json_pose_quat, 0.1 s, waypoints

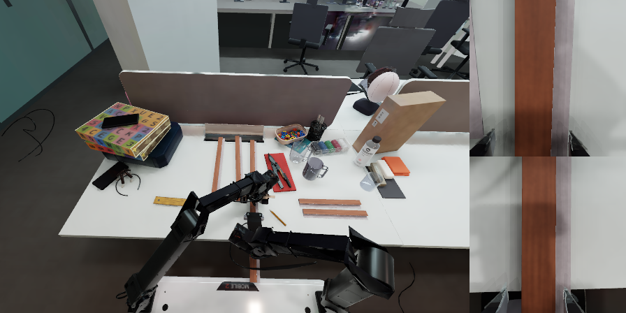R 198 -66 25, 43 -2 -90, -3 -100 1, 38. L 372 -73 21, 30 0 -95, -3 -100 -1, 47. Camera -59 14 813, 66 0 -76, 2 -100 2
{"right": {"position": [0.198, -0.066, 0.025], "rotation": [0.008, 0.975, -0.015, 0.221], "gripper": 0.038}, "left": {"position": [0.372, -0.073, 0.021], "rotation": [0.002, -0.988, 0.014, -0.153], "gripper": 0.047}}

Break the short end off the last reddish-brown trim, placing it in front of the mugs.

{"right": {"position": [0.199, -0.067, 0.020], "rotation": [0.009, 0.975, -0.017, 0.223], "gripper": 0.010}, "left": {"position": [0.371, -0.074, 0.015], "gripper": 0.010}}
